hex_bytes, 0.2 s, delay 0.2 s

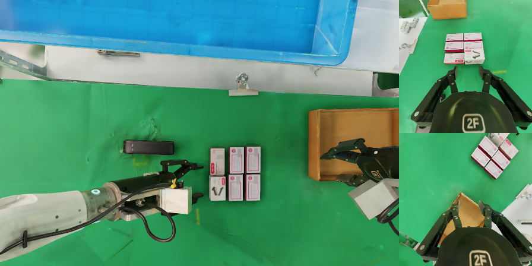R 353 571 -83, -20 97 -13, -62 -2 79, 56. L 59 657 -126, 74 67 2, 1 1 -100, 63. Camera 679, 9 100 -1, 100 -9 0

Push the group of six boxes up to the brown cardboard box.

8008008008008008006B88357FC835800800800556
